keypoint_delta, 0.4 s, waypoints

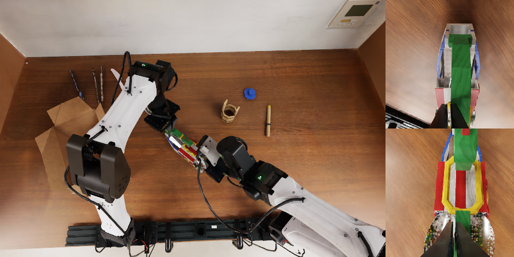R 42 676 159, -54 75 38, 59 3 80, 4. L -77 656 255, 18 96 -22, 64 5 77, 4. Camera 793, 0 93 36, 100 0 0

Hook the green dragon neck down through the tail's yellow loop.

R492509509512506506507505498 L513511489519492488525494495
